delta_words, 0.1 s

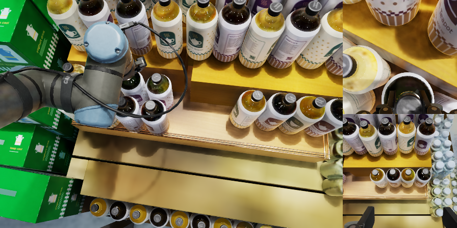R 331 249 60, 6 88 48, 99 2 -15, 87. L -180 641 350, -12 94 31, 93 0 36, 32. Camera 953, -6 95 32, 100 6 0

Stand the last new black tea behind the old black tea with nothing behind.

R open 1 L right 1 near 1 tipnear 1 open 26
